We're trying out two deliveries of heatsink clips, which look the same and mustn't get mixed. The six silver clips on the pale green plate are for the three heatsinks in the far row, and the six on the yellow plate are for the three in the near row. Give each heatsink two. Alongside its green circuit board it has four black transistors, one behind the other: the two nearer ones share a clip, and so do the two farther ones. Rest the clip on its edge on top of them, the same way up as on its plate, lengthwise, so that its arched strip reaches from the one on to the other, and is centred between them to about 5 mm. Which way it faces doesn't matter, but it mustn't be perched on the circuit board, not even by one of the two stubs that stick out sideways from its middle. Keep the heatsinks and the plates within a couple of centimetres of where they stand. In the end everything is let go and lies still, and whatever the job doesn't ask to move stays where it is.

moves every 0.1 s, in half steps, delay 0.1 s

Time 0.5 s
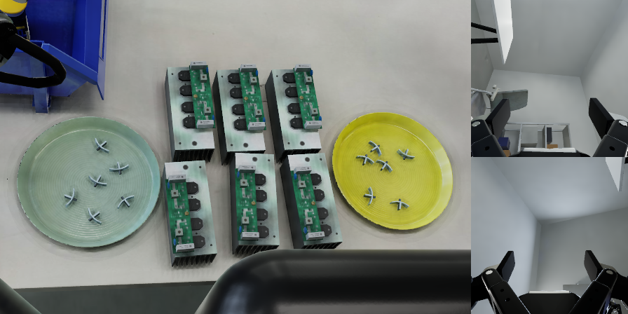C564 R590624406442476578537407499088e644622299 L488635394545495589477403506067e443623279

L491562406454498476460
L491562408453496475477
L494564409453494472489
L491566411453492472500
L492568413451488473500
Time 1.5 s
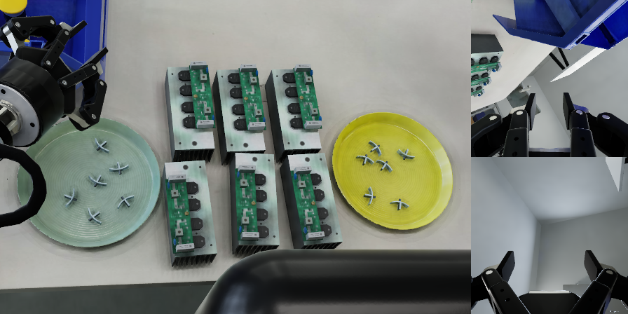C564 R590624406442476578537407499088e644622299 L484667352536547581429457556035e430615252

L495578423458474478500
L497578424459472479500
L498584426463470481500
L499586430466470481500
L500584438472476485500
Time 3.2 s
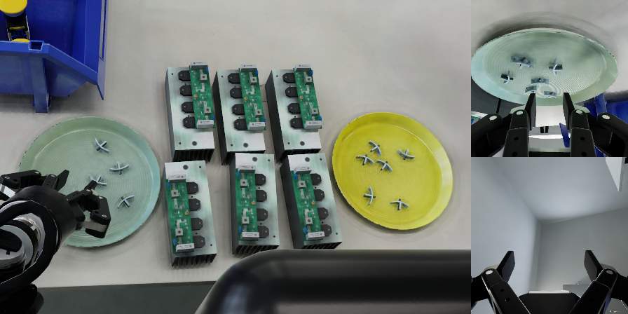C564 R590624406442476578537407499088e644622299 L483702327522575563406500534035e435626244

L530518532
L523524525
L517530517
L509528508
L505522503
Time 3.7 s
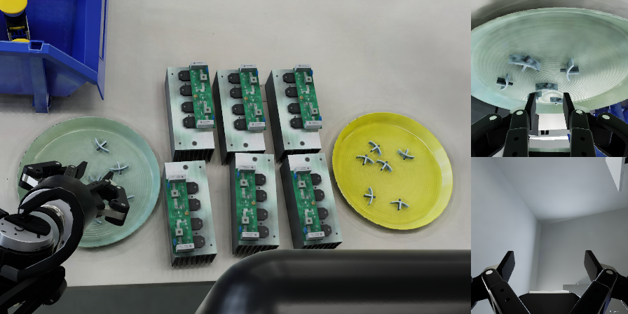C564 R590624406442476578537407499088e644622299 L488709332522574563406500534035e439633248

L503514503
L504508502
L504502502
hold
hold
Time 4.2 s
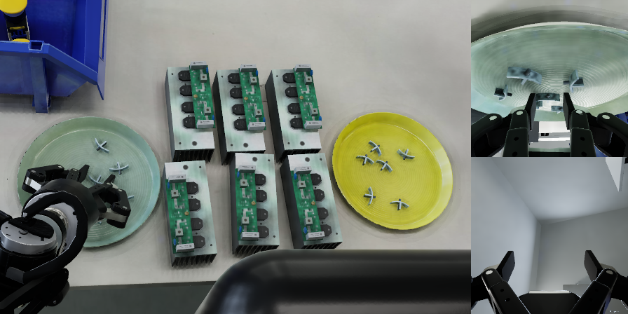C564 R590624406442476578537407499088e644622299 L488711332522574563406500534035e440634248

hold
L501502502
L500504500
L500504500
L499504498
L500504497
L500504497
L500504497
L499504496
L499504496
L497504497
L497504497
L499504496
L499502496
L499502496
L499504496
L499504496
L497506497
L497506497
L497506497
L499506496
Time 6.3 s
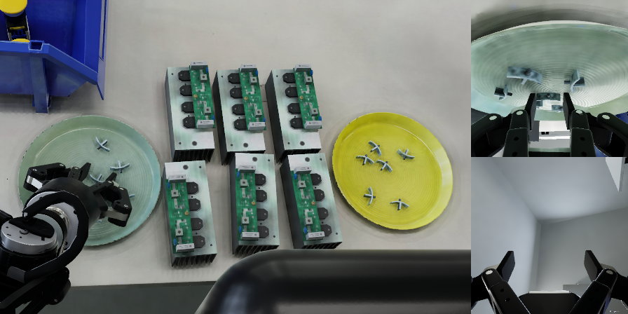C564 R590624406442476578537407499088e644622299 L488711333523574564406500534035e441634248

L499504496
L499504496
L499506496
L499506496
L497506497
L497504497
L499504496
L499506496
L499506496
L499506496
L499500496
L500494497
L500494497
L500494500
L500494503
L500494506
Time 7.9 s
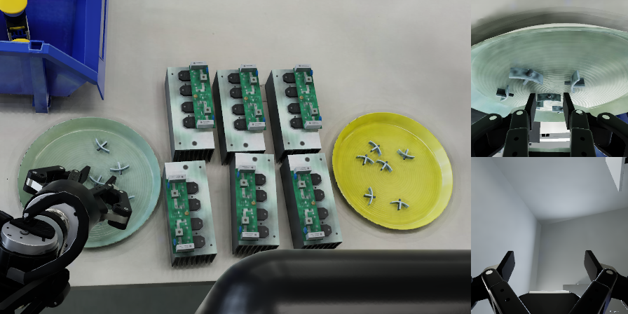C564 R590624406442476578537407499088e644622299 L488711332522575563406500534035e440634248

L500494506
L500494506
L500496506
L501496504
L503498503
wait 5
L500498500
L500500500500498500466
L500500500500498500466
L502500499500500500476
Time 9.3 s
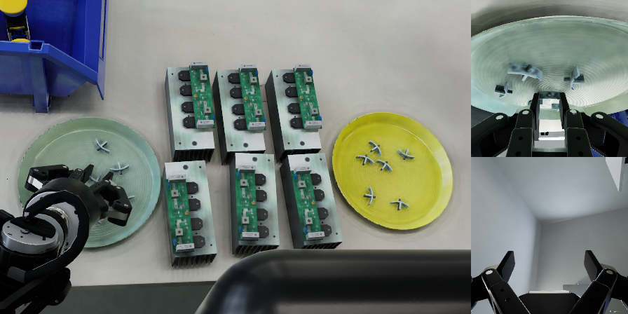C564 R590624406442476578537407499088e644622299 L488710333522574563406500533026e440634248

L499500498498500501476
L499500498498500501476
hold
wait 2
R501504489498500494500 L500492500
R502510477494500490500 L500482500
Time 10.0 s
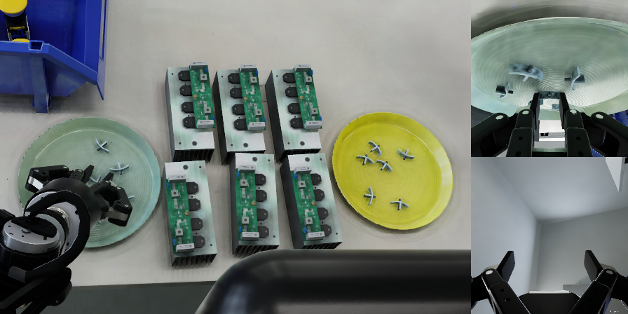C564 R590624405442477578536407499088e647620297 L488709332522575563406500533026e440634249

R507528455486500478500 L509468505500506500490
R507542437482500466500 L516458510498510501490
R511554423477496457460 L535450523498518504490
R512562417472494451460 L550446531497524505490
R513564419472492448460 L563450541498530504490
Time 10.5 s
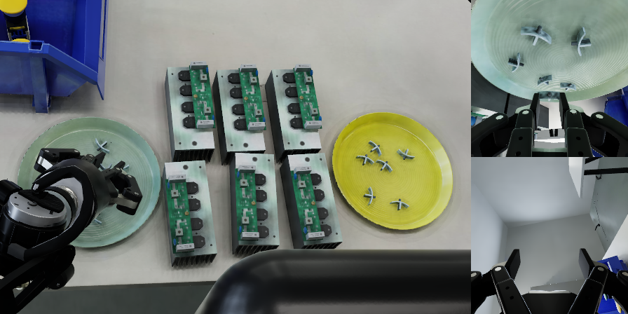C564 R591638388438516577499402520051e659609287 L496698336528578556412498547026e439631257

R511562420472488448477 L571458545501532504490e505482587
R511562426471484446489 L574468545500534506490e510476596
R511560429471482446500 L571472547500536506490
R507560431470478449500 L572476549501536502490
R506560432469474450500 L573482546503536503490
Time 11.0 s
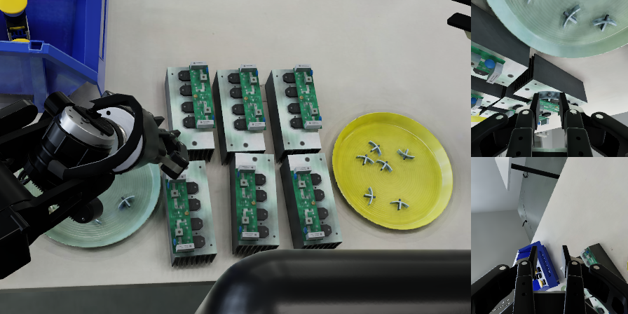C564 R594656368447565555450424542035e663597285 L515692347542579544431497572026e444626278

R504562434469472453500 L573486546504536502490e536460590
R501562436467470457500 L577486545504536499490e542452590
R503568438464468460500 L572488549506536500490
R502570441464466463500 L575492549506534500490
R509570445465464464500 L575496546507532499490
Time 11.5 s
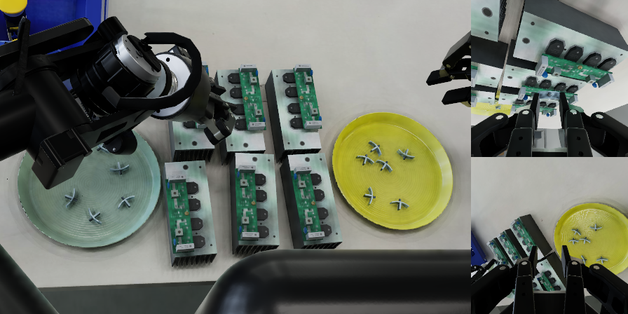C564 R595674351464592518419460543034e655592295 L532690356554578532454495589026e454620294

R509570448466464466500 L580498545507532496490
R506578448464466470500e398482580 L573502541506530498490e581484550
R504584449463468474500e388510575 L568502537506526498490e586486543
R505580459469474479500 L555502532506518498490
R505574465473478483500 L547506525504514499490
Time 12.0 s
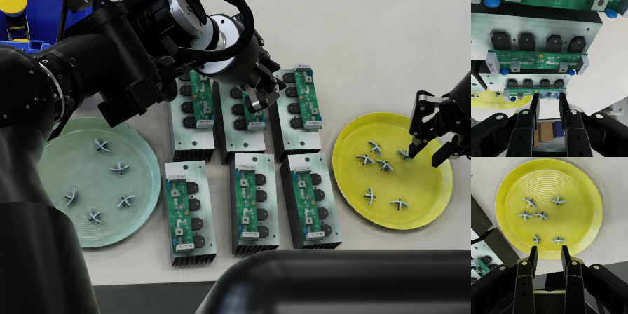C564 R597693338488597481403493524034e634588312 L549690367563574523476491597026e472617305

R504556471481484490500 L534506516503510500490
R503542482489490493500 L525504511503506500490
R501520492495496497500e469510510 L512504505
R502508496e478498505 L503504500
R503500503
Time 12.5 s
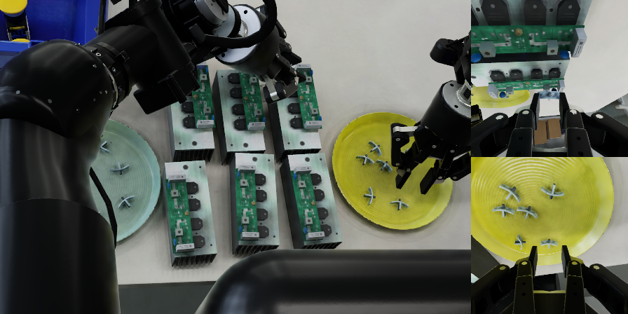C564 R598702333495595470401500517034e624595317 L554691369565573521481489598026e481618307

hold
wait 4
R495506488 L503506500
R494514477 L503514500
R495524475 L503520497
R498532478e475506505 L503524497
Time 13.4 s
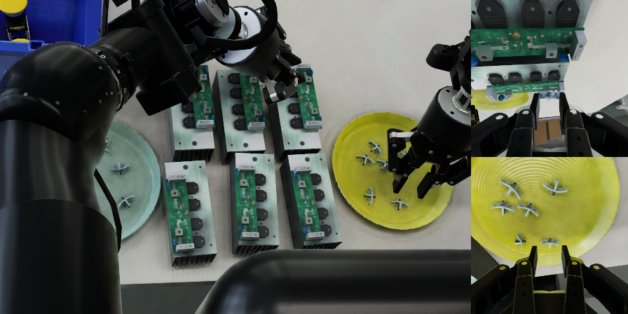C564 R596705330494595471401499517034e622595318 L554693369565573521481489598026e483619307

R498532486e465508508 L502520499
R503528497 L502516499
R501518502 L500512497
R502512496 L500508497
R502506499498500501466e480498504 L502504499497500500514e508490506
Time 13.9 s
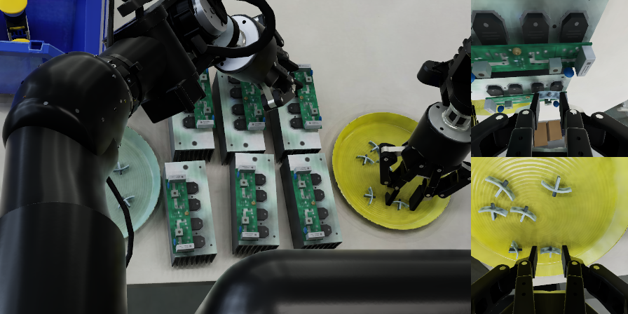C564 R596710329495595470401500517034e618597318 L554696369565573521481489598026e485620307

R502504499498500501466e477494504 L502502499498500501509e508488506
R503500500500498497475 L500500503501500502506
R503500500500500497475
R502500499500500500475
R502502499
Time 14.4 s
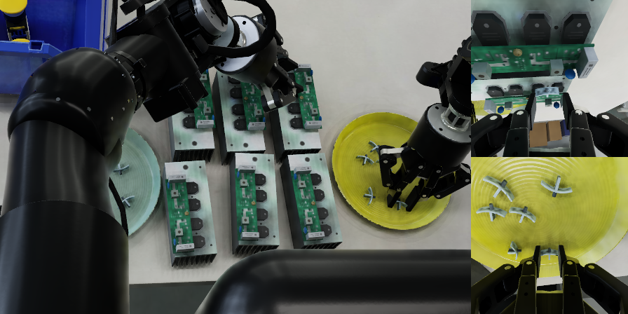C564 R597710329495595470401500516026e616596319 L554696369565574520481490598034e486619307

hold
hold
hold
hold
R497484500500502500490 L500482500
R496470501502504499490 L500464500
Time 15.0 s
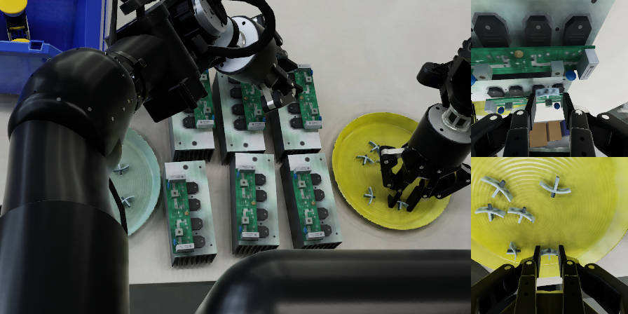C564 R596710328494595469401500517026e615594319 L555696369565574520481490598034e482618307

R474444503504516499490 L463458484501506504500
R453426500504528499490 L429462465502510512500
R425426498504538502490e465420493 L392480452501512517500
R407436497505544503490e450426490 L380492444500514518500
R402452496504546499490 L372506440498516523500
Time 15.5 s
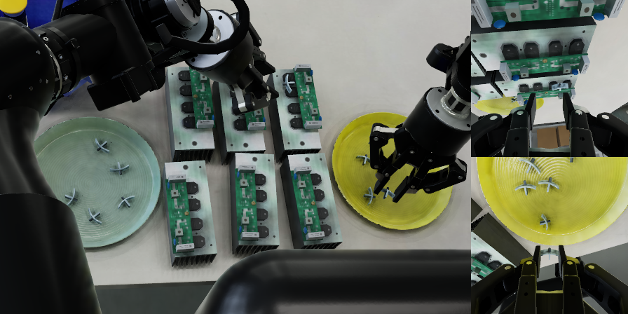C564 R581694328485596475411498546026e612581318 L537689358559580514491489599034e466608306

R397464492501550502490 L376506439498520523500e434440477
R389474489500550506490 L379510440497520521500e447440477
R389480489498552507490 L379512442497520521500
R386488489495550507490 L380516441497520521500
R386494489495550507490 L382518440495520519500
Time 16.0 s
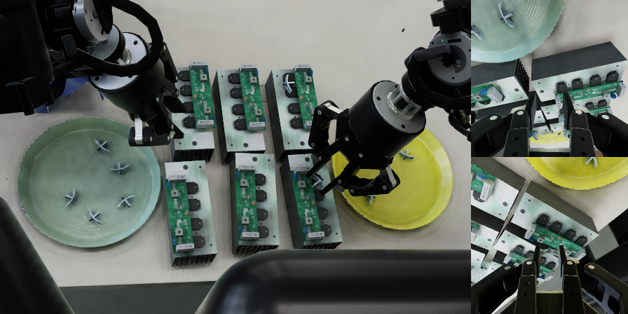C564 R553688326472595485444497583026e603577317 L507693342544590502513492599034e452597300

R382502490495548509490 L383524439496520517500
R382506487493544511490 L383526441496520517500
R396512488492536509490e481560508 L398528447494516515500
R410516489494528508490e486568509 L413528455496512511500
R435514491495522507490 L439522470498508507500
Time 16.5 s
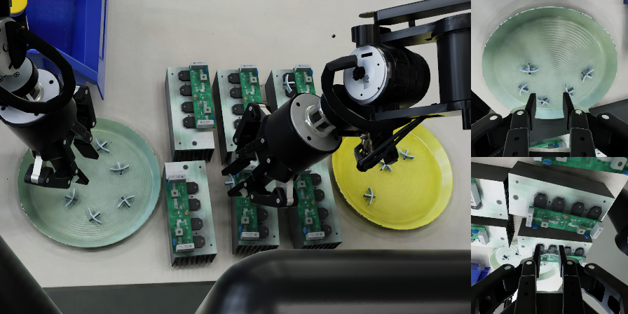C564 R526690324460592493480498598026e596585318 L481700328532595491530499595034e447591296

R457512492495512504490 L458520478498504504500e507492505
R480506498 L481510490e512488511
R493502501e504512502 L492502499
Re507508502 L501498504
hold
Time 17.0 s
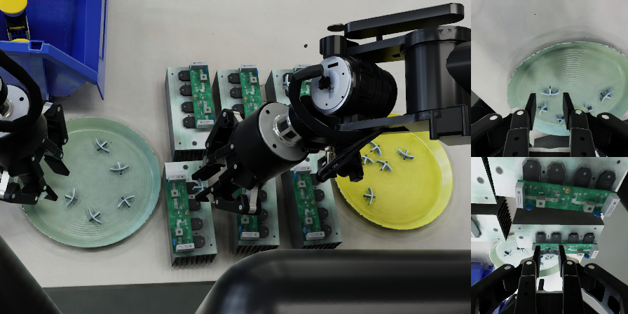C564 R520692323459591493485500599026e594591318 L475702325530595490532500595034e447590296

hold
hold
R500506503 L512506498
R498514504 L523514494
R497520500 L525524489
R500522497 L521532490498500501500e528512524
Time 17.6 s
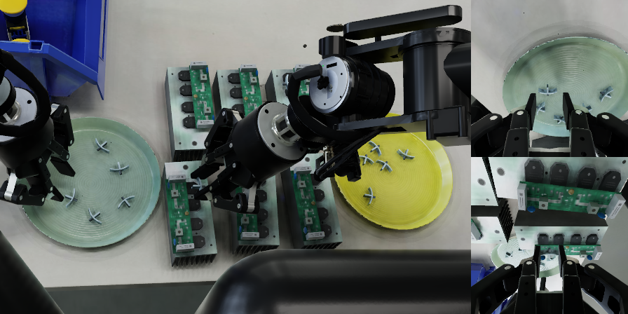C564 R520694324458591493485500599026e594594318 L479706325530595491531500595034e449592298

R500518497e510528502 L510532494e531512524
R500516500e511530501 L503528497
R499508498 L500518500
R502506499 L500512494
R500502500500500500514 L500506497500500500466
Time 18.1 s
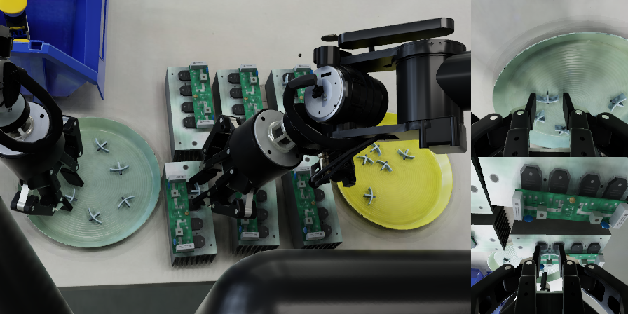C564 R520697323459591493485500599026e595598318 L480710324529595491531500595034e453594301

R500502500500500500508 L500504497500500500466e517494511
R500502500500500500506 L499502498500500500476e517494511
L499502498498502501476
L500502497498500501476
hold
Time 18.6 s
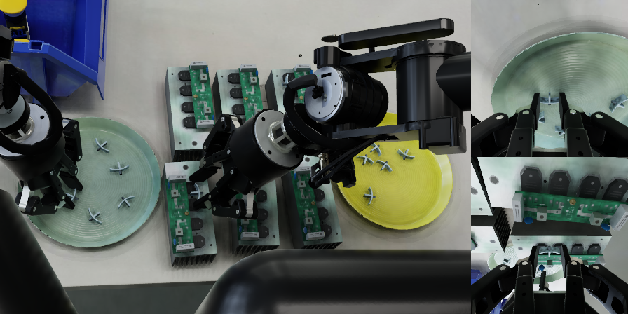C564 R520697324459591493485500599034e595598318 L480710324529595490531500595025e454593302

hold
hold
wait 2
R500488500 L500486497
R500476500 L502472499
R528468502502502499500 L524450514502494499490
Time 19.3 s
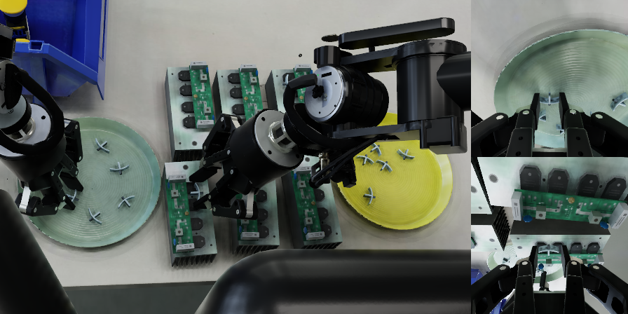C564 R520695323459591493485500599034e597596319 L480708324529595490531501595025e455591302

R556468505500504497500 L548436523503490497490
R589478509500506494500 L581436537506488495490
R606488511500508494500 L598444546506484495490e544458518
R616498510500510494500e590476495 L614456548505484493490e556474526
R616500510500510494500 L614468548505486496490
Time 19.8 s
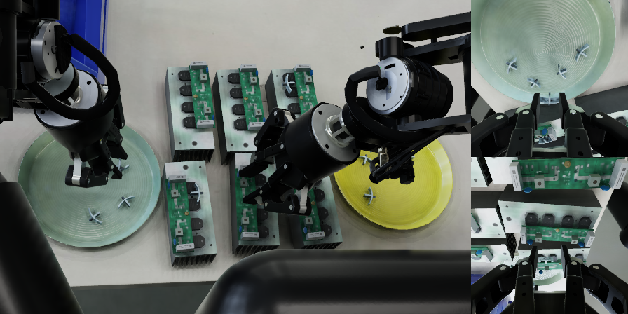C564 R544691325462592496490500600034e614588318 L502694334533594499515496599025e462583305

R619506508500510494500 L618476547505484493490
R617510506500510494500 L616482549505482493490
R617516506499510493500 L615490550505482493490
R616520505499510493500 L619494549505484493490
R610522504500510494500 L617500546505486493490
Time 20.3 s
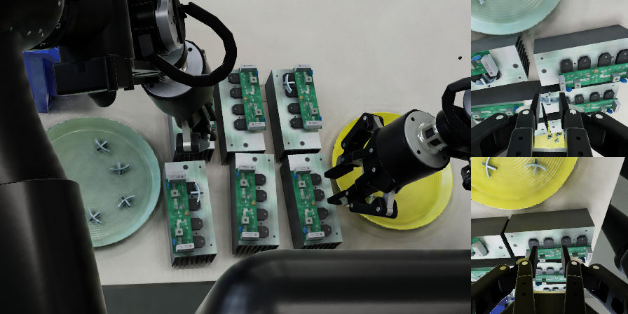C564 R570694327466594499497500600034e630585314 L528690346537593508499492600025e475585310

R606526502499510496500 L617502546504486492490
R588528502499508496500 L600506539502488493490
R574528504500506497500 L587508532502492496490e552550506
R548520501e528514484 L561508520502494499490e534542503
R536516499499504498500 L543506511
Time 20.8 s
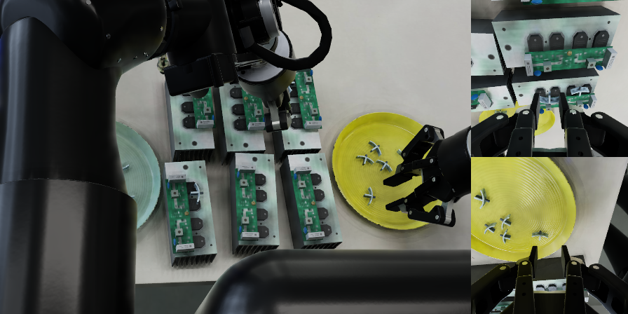C564 R591700327469595501502500600034e640586309 L552691356540591514488490599025e488594313

R516508500 L521504506
R506502500 L508502501
hold
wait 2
R488506507 L500506500
R476510515 L497512500
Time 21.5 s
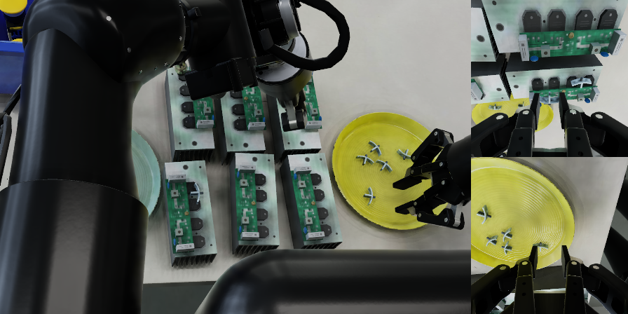C564 R592701328469595501503500600034e641588309 L554692356540591514488490599025e491597313

R464516517 L497516500
R464520517 L500516500
R473526512 L500516500
R484532508 L500516500e493524498
R491530502 L498512501e490522498
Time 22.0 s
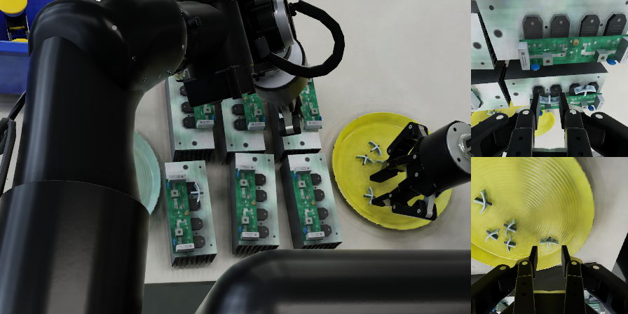C564 R585707332469595501503500600034e636592312 L554696357539591515489489599025e491600312

R494524500 L502510499
R497514500 L498506501
R497508500
R498504501502500499467 L501500502500500497514
R498502501502500499467 L501500502500500497509
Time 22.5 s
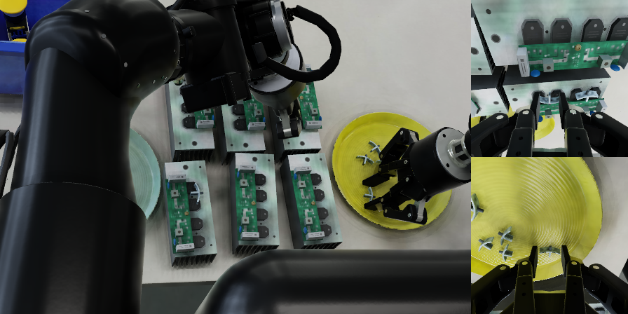C564 R585711332470595501503500600026e634596313 L554697356541590514488490599030e491602312

R499500498500500500475 L498502501500500500507
R497500497500500500475
R499500498500500500475
hold
hold
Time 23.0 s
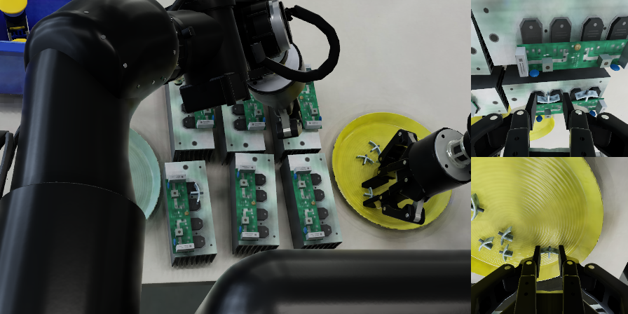C564 R585711332470595501503500600026e634595313 L554697357541590514488490599034e489601312

R499488498 L499484498
R499478498 L500470500
R486454499500498503490 L479450491501506502500
R473438496500496503490 L456442479502514506500
R446430488501492504490 L423454468502522512500
R422430479501490504490 L403472453500530513500
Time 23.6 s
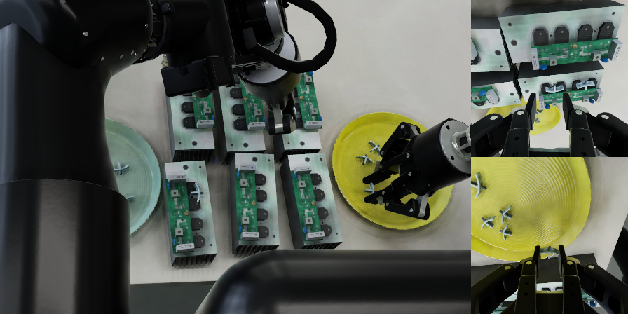C564 R579699329468595499501501600026e633589313 L546687351538592510499489599034e482592312

R406442472501488504490 L395488447500534513500
R399454470501486507490 L397496448500534513500
R394468467501486507490 L398504447497536513500
R394478467501486507490 L399510449496536511500
R390488462501484507490 L399518449498536510500
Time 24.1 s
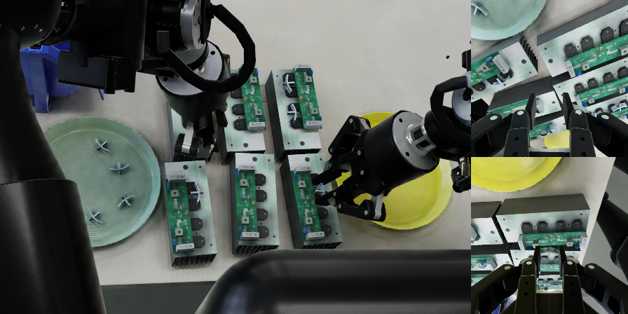C564 R551689320463593495489500599026e621587317 L517689336528596496537493592034e468582308

R391496466502486506490 L401522447496536508500
R395502465500488506490 L404530448494534508500
R400508464500488506490 L407536448495532507500e489496493
R416514471501492504490 L422540453495524504500e500500500
R430516475500494503490 L434538464497520505500
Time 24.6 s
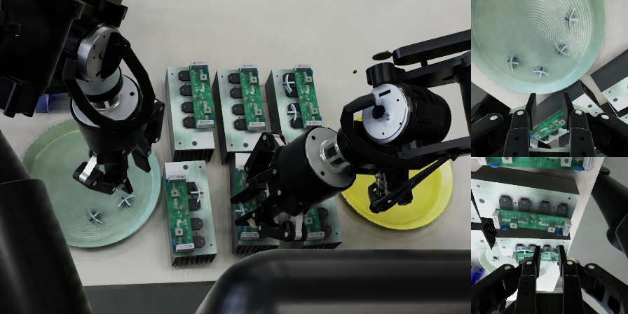C564 R527690313459591492480499598026e605591319 L494697323520597486563499578034e463581305

R453514485e452510496 L458532478497514503500
R470510489e465504495 L474526485498506501500
R487506497 L489512496e511502507
R496502501 L497504497e512496505
R501502504
